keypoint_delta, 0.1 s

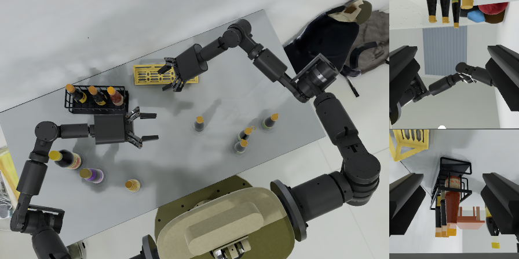R -109 1336 430, -67 72 -17, 27 3 -96, 54. L -128 1260 241, 97 24 10, -10 0 99, 62. Camera 1503, 0 98 18, 100 0 0

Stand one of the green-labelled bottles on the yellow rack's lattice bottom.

R562521482492495469519493469 L500500500500501504501501495
